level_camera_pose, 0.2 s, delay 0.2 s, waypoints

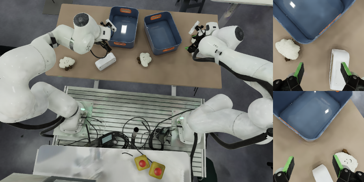R 352 987 604, -41 84 36, 56 -9 83, 82. L -189 992 588, 15 96 22, 68 6 -73, 82. Camera 1115, 1 96 28, 100 -1 0
R588747401459584536556491583082 L453748397515596522568506427082

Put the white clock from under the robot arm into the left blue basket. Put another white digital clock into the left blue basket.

R613750397443581513521500598082 L452752382501600502560501420082
